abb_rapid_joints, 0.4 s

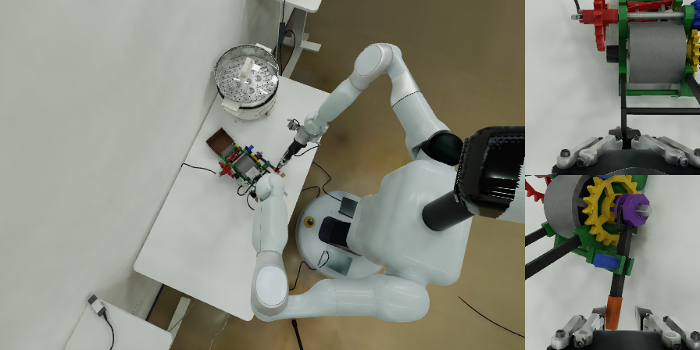R joints -151 -44 61 93 147 -4 -19, 451 -124 46, 31 67 -67, -7 -69 -72, 33. L joints -36 -68 91 -95 -146 27 -47, 503 21 139, 25 -9 -96, -41 -91 -2, 6. Camera 390 213 1336, 9 -21 -97, -93 -37 0
T_ROB_R: MoveAbsJ [-151.3,-43.9,61.5,92.6,147.3,-4.1,-18.9], vmax, fine, tool0;
T_ROB_R: g_MoveTo 33.3;
T_ROB_L: MoveAbsJ [-36.0,-68.2,91.5,-94.9,-146.2,27.0,-46.6], vmax, fine, tool0;
T_ROB_L: g_MoveTo 6.1;

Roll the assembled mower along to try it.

T_ROB_R: MoveAbsJ [-151.5,-44.7,61.9,89.6,147.9,-6.1,-19.7], vmax, fine, tool0;
T_ROB_R: g_MoveTo 32.0;
T_ROB_L: MoveAbsJ [-36.9,-70.5,93.0,-91.5,-146.9,27.8,-44.2], vmax, fine, tool0;
T_ROB_L: g_MoveTo 0.0;
